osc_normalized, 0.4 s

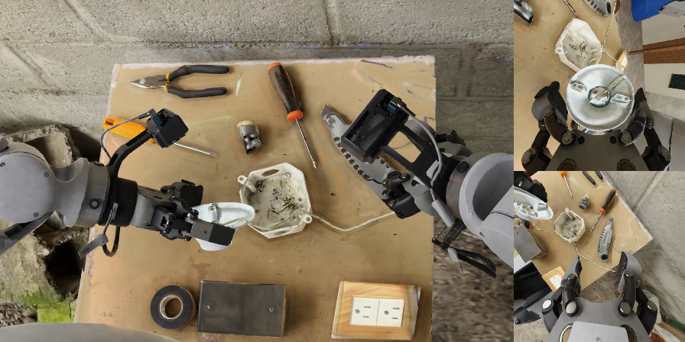R 370 -163 143, 40 58 -71, 82 -57 0, 67. L 301 52 92, -1 -79 -61, -42 -55 72, 115. Camera 106 -192 956, 29 22 -93, 9 -98 -20

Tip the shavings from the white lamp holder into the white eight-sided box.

[0.000, 0.000, 0.000, 0.000, 0.000, 0.000, -0.12, 0.006, 0.154, -0.027, -0.048, -0.433, -0.164, -0.80]
